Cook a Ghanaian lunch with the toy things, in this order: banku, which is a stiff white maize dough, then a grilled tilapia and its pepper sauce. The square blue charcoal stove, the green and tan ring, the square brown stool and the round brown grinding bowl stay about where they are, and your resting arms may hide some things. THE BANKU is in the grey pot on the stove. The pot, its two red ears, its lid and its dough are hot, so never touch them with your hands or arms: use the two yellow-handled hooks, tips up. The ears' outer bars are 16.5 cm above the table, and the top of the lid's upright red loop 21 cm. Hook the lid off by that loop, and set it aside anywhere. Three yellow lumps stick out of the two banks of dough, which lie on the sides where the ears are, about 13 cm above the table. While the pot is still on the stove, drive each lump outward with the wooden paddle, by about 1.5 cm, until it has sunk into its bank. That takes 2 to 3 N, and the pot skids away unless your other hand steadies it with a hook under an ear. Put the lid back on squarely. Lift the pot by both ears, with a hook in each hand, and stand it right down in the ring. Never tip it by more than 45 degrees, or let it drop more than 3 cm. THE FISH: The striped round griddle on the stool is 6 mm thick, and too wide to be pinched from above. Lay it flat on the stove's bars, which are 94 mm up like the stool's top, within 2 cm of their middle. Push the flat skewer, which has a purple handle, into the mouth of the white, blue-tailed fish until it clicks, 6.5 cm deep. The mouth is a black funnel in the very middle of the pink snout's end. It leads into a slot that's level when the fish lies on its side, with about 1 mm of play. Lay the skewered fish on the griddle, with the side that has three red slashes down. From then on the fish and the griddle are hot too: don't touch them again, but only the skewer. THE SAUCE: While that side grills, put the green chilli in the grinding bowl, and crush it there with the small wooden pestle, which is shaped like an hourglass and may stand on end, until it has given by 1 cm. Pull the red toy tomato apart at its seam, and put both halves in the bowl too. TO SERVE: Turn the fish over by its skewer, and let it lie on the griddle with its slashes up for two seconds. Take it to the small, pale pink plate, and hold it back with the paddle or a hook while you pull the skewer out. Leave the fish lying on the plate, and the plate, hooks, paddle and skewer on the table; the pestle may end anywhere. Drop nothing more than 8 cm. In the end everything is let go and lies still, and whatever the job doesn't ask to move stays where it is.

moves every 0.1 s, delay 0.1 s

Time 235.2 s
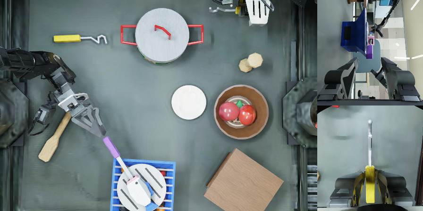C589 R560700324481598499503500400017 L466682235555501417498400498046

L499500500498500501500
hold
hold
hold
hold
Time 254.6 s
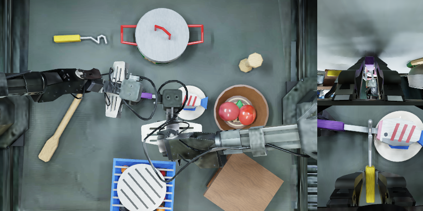C589 R512705240500598519400501497017 L492709263569571488516501599015

R504504501500500499490 L496495504
R502501499500499500490 L489494506501499499490
R502501500 L482494506
R503501500 L479494507
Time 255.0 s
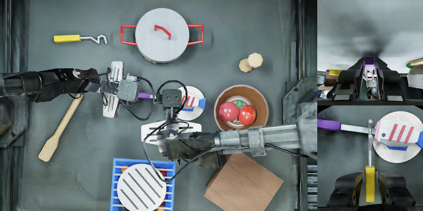C589 R511705240500598519400500497017 L488709263569571488516501599015

R503501500 L475494508
R503501499 L474495509
R504501499 L476495507
R503501499 L486496506
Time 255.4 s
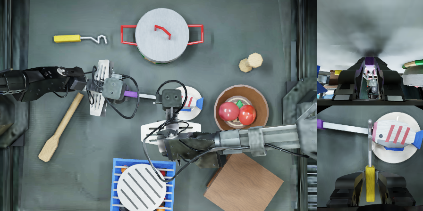C589 R511705240499598519400500497017 L480708264569571488516501599015

R504501500 L489495506
R504501500 L489496505
R504501500 L489496505
R504501499 L491496505
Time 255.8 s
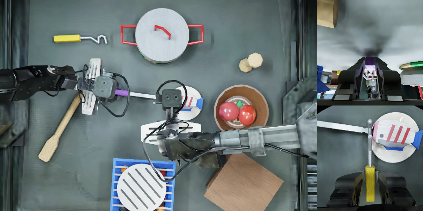C589 R511705240499598519400500497017 L475708265569571488516501599015

R504501500 L493495505
R504501500 L493495505
R504501500 L493496505
R504501500 L493496504
